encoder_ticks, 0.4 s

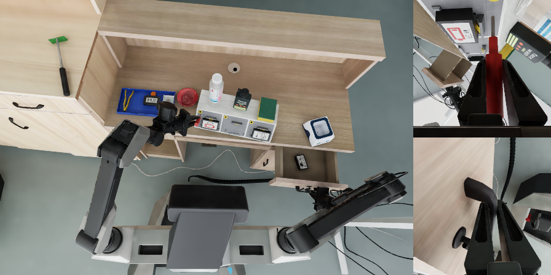R joints -59 158 -34 -44 34 36, 173 -514 -90, 45 16 -88, -90 10 -43, 8. L joints -26 140 -73 -35 -27 -93, 449 17 116, 41 -75 -51, 61 -19 77, 16. Camera 54 -10 1018, 33 -1 -94, 0 -100 1
1373,3842,1664,1543,2439,2452,8,1752,3644,1213,1647,1737,994,16

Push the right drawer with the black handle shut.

1455,3863,1613,1447,2490,2568,0,1752,3644,1213,1647,1737,994,0
